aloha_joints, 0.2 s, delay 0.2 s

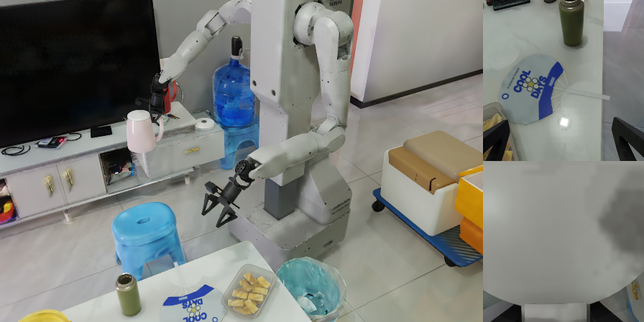R joints 32 -66 0 98 -105 -33 -38, 372 -580 209, 25 -14 -96, -47 -88 1, 32. L joints -5 8 -1 -97 0 40 1, 604 264 250, 79 3 -62, -4 -99 -11, 89. Torso joints -345. Base. Camera 1229 1211 1270, -52 -64 -56, -78 63 0
[-0.086, 0.132, -0.017, -1.696, 0.008, 0.703, 0.019, 0.99, 0.562, -1.160, -0.004, 1.709, -1.825, -0.576, -0.668, 0.36, -0.345, 0.000, 0.000, 0.000]

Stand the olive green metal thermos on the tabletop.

[-0.086, 0.132, -0.017, -1.696, 0.008, 0.703, 0.019, 0.99, 0.562, -1.160, -0.004, 1.709, -1.825, -0.576, -0.667, 0.00, -0.345, 0.020, -0.003, 0.030]
